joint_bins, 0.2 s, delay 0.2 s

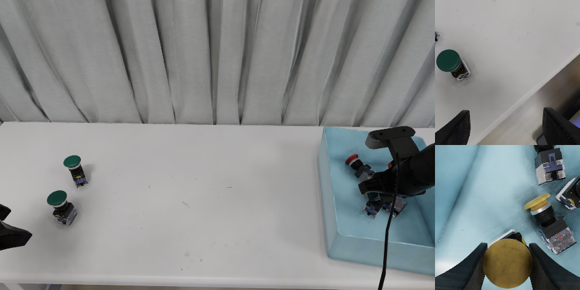R joints -11 102 -62 13 35 -32, 386 -347 93, 37 5 -93, 18 -98 2, 36. L joints 24 73 -45 -34 58 79, 264 298 167, 40 -33 -85, -64 -77 0, 62. Camera 4 -11 556, 75 -1 -66, -1 -100 1

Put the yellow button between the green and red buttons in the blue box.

127 127 128 130 128 126 157 128 128 128 128 128 128 158
